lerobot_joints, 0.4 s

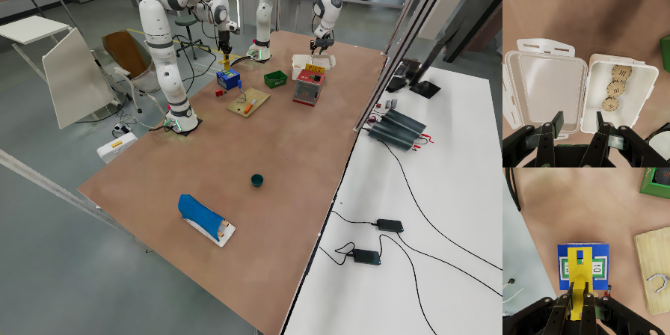R joints 50 6 43 -123 -3 128 24, -32 22 211, 0 -1 -100, 95 -31 0, 17. L joints 21 14 -41 -116 22 108 29, 501 432 190, -21 26 -94, -85 -53 4, 54. Camera 882 -1151 891, -31 49 -81, 86 51 -2
{"right_j1.pos": 50.2, "right_j2.pos": 6.0, "right_j3.pos": 43.0, "right_j4.pos": -123.5, "right_j5.pos": -3.1, "right_j6.pos": 127.7, "right_j7.pos": 23.9, "right_grip.pos": 19, "left_j1.pos": 21.5, "left_j2.pos": 14.5, "left_j3.pos": -41.5, "left_j4.pos": -116.3, "left_j5.pos": 22.3, "left_j6.pos": 108.3, "left_j7.pos": 28.6, "left_grip.pos": 62}

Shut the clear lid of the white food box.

{"right_j1.pos": 50.2, "right_j2.pos": 6.0, "right_j3.pos": 43.0, "right_j4.pos": -123.5, "right_j5.pos": -3.1, "right_j6.pos": 127.7, "right_j7.pos": 23.9, "right_grip.pos": 0, "left_j1.pos": 20.5, "left_j2.pos": 22.2, "left_j3.pos": -38.4, "left_j4.pos": -105.7, "left_j5.pos": 28.5, "left_j6.pos": 103.1, "left_j7.pos": 33.8, "left_grip.pos": 62}
